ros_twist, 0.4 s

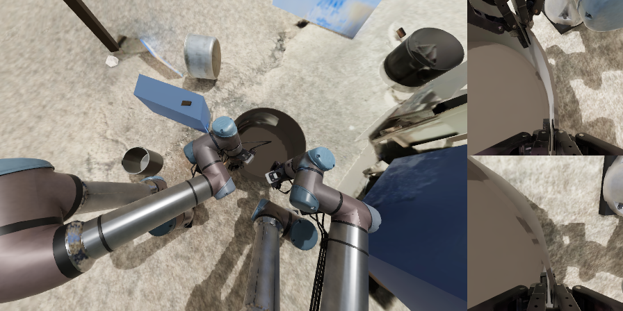R 228 -178 150, -11 33 -94, -99 7 14, 6. L 276 -35 155, -25 -21 -95, -82 57 9, 4. Camera 152 -31 837, 25 5 -97, 6 -100 -4

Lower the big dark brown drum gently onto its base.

right_twist: {linear: {x: -0.003, y: 0.000, z: -0.008}, angular: {x: -0.02, y: -0.02, z: 0.00}}
right_gripper: {position: 0.000}
left_twist: {linear: {x: -0.005, y: 0.001, z: -0.008}, angular: {x: -0.01, y: -0.03, z: -0.01}}
left_gripper: {position: 0.000}
